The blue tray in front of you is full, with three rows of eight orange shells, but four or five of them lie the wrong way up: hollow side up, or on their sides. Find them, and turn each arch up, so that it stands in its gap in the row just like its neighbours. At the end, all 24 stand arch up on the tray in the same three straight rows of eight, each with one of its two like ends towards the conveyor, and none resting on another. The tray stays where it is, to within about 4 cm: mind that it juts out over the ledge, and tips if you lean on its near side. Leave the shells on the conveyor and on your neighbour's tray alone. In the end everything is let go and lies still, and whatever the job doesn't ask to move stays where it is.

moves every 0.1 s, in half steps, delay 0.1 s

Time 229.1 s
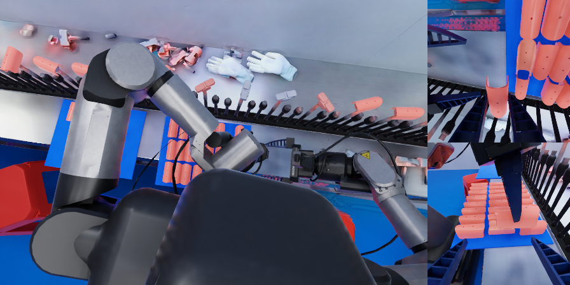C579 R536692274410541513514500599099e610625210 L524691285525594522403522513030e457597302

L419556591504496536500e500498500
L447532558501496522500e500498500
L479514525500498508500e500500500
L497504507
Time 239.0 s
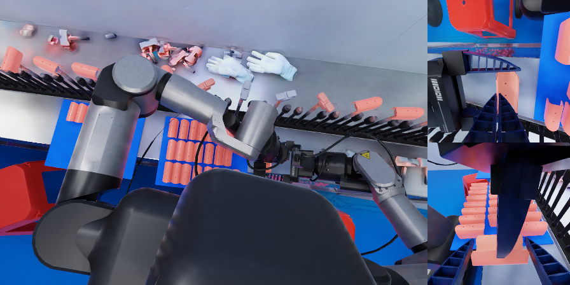C579 R536692274410541513514500599077e610625210 L543687273536593488408537512002e457609301

R500500500500500500493
R500500500500500500493
R500500500500500500493
L502500500500500500511
L502498500500500500511
L496488501500500500508
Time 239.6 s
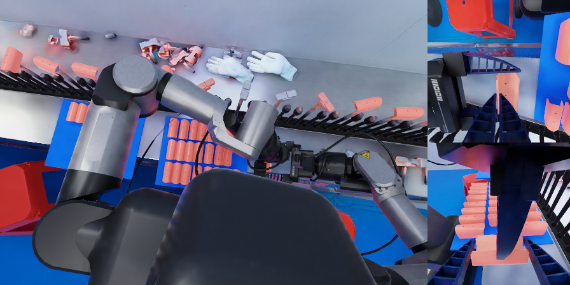C579 R536693274410541513514500599075e610625210 L543687273536593489408537512008e457609301

L492478500
L484476503500500498533
L478478505501500496532
L483486506502500498520
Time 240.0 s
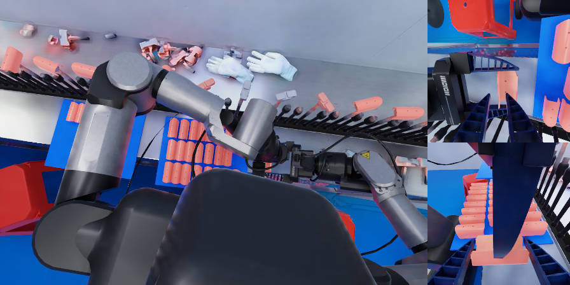C579 R536693274410541513514500599075e610625210 L541683273536592488408538513032e455607302

L486488503
L484486501500500498500
L484486503
L484486503500498498500
